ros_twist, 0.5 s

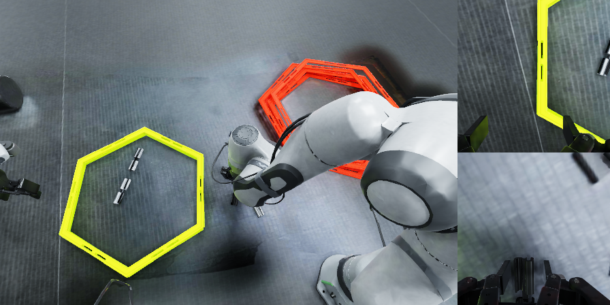R 427 -113 15, 0 0 -100, -54 -84 0, 44. L 544 532 206, 0 0 -100, -30 -95 0, 88. Camera 122 43 925, 43 -16 -89, -35 -94 0

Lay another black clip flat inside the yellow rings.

right_twist: {linear: {x: 0.001, y: 0.006, z: 0.042}, angular: {x: 0.00, y: 0.00, z: 0.00}}
right_gripper: {position: 0.000}
left_twist: {linear: {x: 0.000, y: 0.000, z: 0.000}, angular: {x: 0.00, y: 0.00, z: 0.00}}
left_gripper: {position: 0.088}
